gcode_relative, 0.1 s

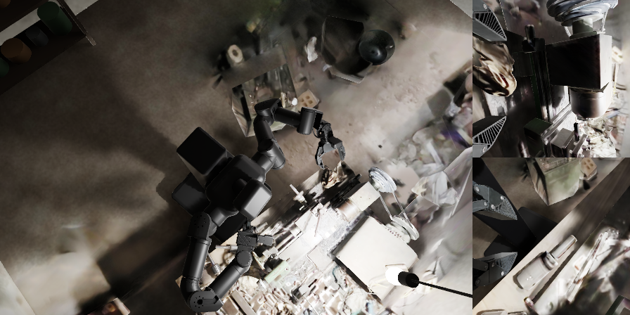R 142 -81 106, -21 31 -93, 49 -79 -37, 54. L 272 436 239, 75 -32 -58, -40 -92 -1, 108. Camera 129 -157 1828, -16 18 -97, 74 68 0

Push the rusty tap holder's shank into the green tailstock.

T1 G91 G1 X7.4 Y7.5 Z-1.7 A-3.2 B-3.1 C4.4 S55.1
